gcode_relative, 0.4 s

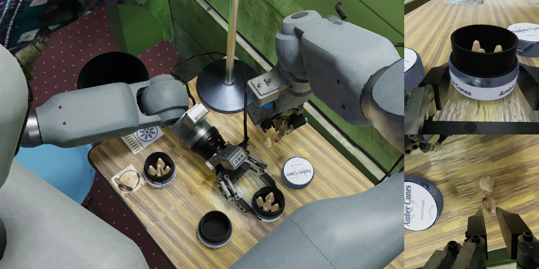R 502 -112 38, 0 0 -100, 48 88 0, 16. L 359 -171 14, -16 -95 -27, -98 17 -1, 62. Camera 22 -237 960, 37 25 -89, 55 -83 0

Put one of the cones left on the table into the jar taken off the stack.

T1 G91 G1 X0.1 Y0.1 Z-6.0 A0.0 B0.0 C0.0 S16.1
T2 G91 G1 X0.0 Y0.0 Z0.0 A0.0 B0.0 C0.0 S54.9
